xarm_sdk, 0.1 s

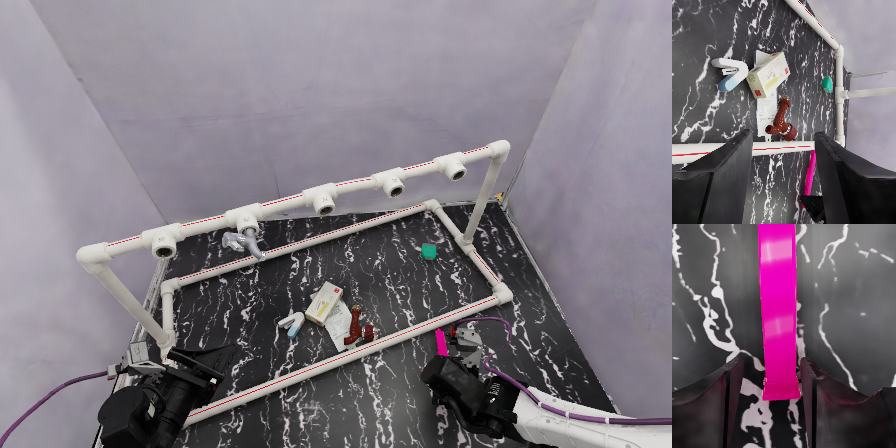R 182 -191 20, 61 -8 -78, -16 -99 -2, 42. L 217 266 213, 93 -19 -30, 17 -49 85, 46. Camera -41 55 844, 67 -3 -74, -7 -100 -3
right.set_servo_cartesian([182.3, -191.4, 19.6, -178.5, -38.3, -10.1])
right.set_gripper_position(383)
left.set_servo_cartesian([217.4, 266.0, 213.4, 109.2, -25.4, 69.7])
left.set_gripper_position(423)

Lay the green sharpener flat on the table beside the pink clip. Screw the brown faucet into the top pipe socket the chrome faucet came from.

right.set_servo_cartesian([183.1, -198.9, 19.6, -180.8, -39.2, -9.1])
right.set_gripper_position(384)
left.set_servo_cartesian([232.7, 255.4, 194.8, 118.5, -28.9, 64.9])
left.set_gripper_position(421)
